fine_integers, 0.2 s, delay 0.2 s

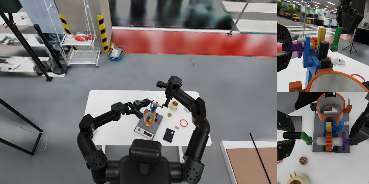R 527 -203 270, -20 10 -97, 87 -43 -22, 17. L 595 -70 214, 51 -79 -34, -35 17 -92, 16. Camera -109 45 1399, 56 -1 -83, 2 -100 2
52672,-20330,26952,-25023,-15510,1722,1677,59519,-6972,21444,-9142,22313,-16627,1596

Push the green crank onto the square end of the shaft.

53538,-20604,26890,-24999,-15498,1758,0,59357,-7340,21595,-9054,22351,-16732,0
